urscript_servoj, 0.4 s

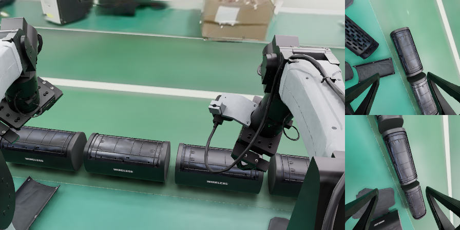R joints 3 86 81 -67 -8 -70, 325 -142 193, 31 16 -94, 92 -29 25, 98. L joints 19 88 82 -61 -13 -50, 322 330 199, 29 33 -90, 92 -35 17, 97. Camera -138 -52 647, 76 11 -64, 14 -99 0
servoj([0.0496, 1.4962, 1.4096, -1.1617, -0.1431, -1.2261]) # right
rq_move(1) # right
servoj([0.3314, 1.5314, 1.4250, -1.0618, -0.2228, -0.8656]) # left
rq_move(2) # left

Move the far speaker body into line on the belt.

servoj([-0.0584, 1.2531, 1.3249, -1.2473, -0.0933, -1.0803]) # right
rq_move(0) # right
servoj([0.4201, 1.3286, 1.3517, -1.1794, 0.0089, -0.5591]) # left
rq_move(0) # left
